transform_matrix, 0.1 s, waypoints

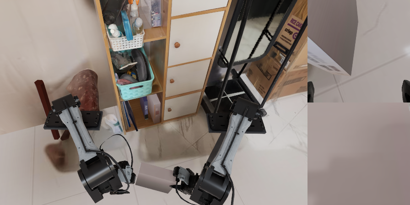R -117 -96 164, 18 81 -56, 98 -22 1, 50. L -134 114 205, 1 -63 -78, -99 8 -7, 94. Camera -440 -9 1206, 61 1 -80, 2 -100 0
right matrix: 0.112 0.977 0.184 -0.117 0.546 -0.215 0.810 -0.096 0.830 0.010 -0.557 0.164; gripper: 0.050
left matrix: -0.105 -0.994 0.008 -0.134 -0.776 0.077 -0.627 0.114 0.623 -0.072 -0.779 0.205; gripper: 0.094

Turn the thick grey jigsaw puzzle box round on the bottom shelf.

right matrix: -0.005 0.991 0.137 -0.130 0.478 -0.118 0.870 -0.092 0.878 0.070 -0.473 0.174; gripper: 0.008
left matrix: -0.071 -0.997 0.015 -0.142 -0.757 0.044 -0.652 0.109 0.649 -0.057 -0.758 0.203; gripper: 0.095
